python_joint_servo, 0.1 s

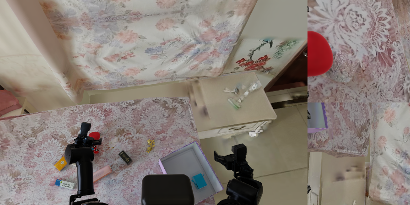R joints 23 -8 -25 -151 13 72 51, 348 -334 235, 77 22 -60, 25 -97 -4, 94. L joints -8 18 11 -86 -20 51 -45, 486 408 31, 56 -14 -81, -26 -97 -1, 107. Camera 24 41 1359, 47 -1 -88, 0 -100 1
right.servo_j([0.399, -0.147, -0.436, -2.638, 0.225, 1.264, 0.894])
right.gripper.move(0.094)
left.servo_j([-0.131, 0.310, 0.186, -1.500, -0.345, 0.895, -0.792])
left.gripper.move(0.107)

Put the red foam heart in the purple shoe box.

left.servo_j([-0.141, 0.322, 0.166, -1.474, -0.299, 0.886, -0.760])
